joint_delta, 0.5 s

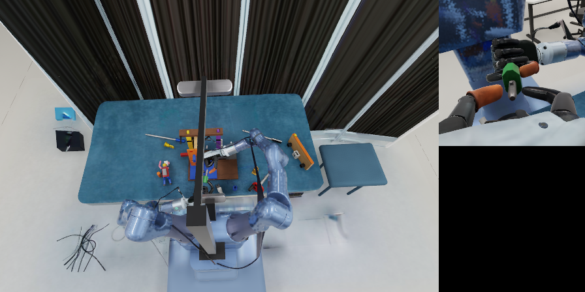R joints 71 -95 17 -34 13 -71 -50, 285 21 171, -95 25 -21, 29 94 -18, 23, tips 3 102 109, -8 123 134, -13 79 74, -29 85 66, -47 88 59. L joints -23 -116 -4 -45 153 89 114, 242 33 163, 94 -23 24, -23 -97 -1, 23, tips -2 102 112, 14 126 134, 23 76 91, 36 82 75, 55 87 71. Camera -157 -29 1265, 47 -2 -88, -5 -100 -1

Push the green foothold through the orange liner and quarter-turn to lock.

R505554505426503528515507t500500500i500499500r500500500l500500500 L500500500500500500500477i500500500
